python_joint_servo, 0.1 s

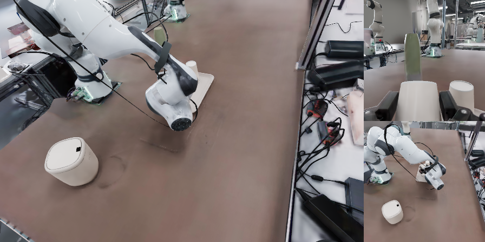R joints -34 46 21 -104 37 80 -148, 428 114 135, -52 85 -10, 85 52 0, 57. Camera 841 -537 651, -36 56 -75, 90 41 -12
arm.servo_j([-0.589, 0.806, 0.374, -1.810, 0.639, 1.396, -2.578])
arm.gripper.move(0.057)

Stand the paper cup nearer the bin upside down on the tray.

arm.servo_j([-0.585, 0.895, 0.364, -1.753, 0.644, 1.391, -2.577])
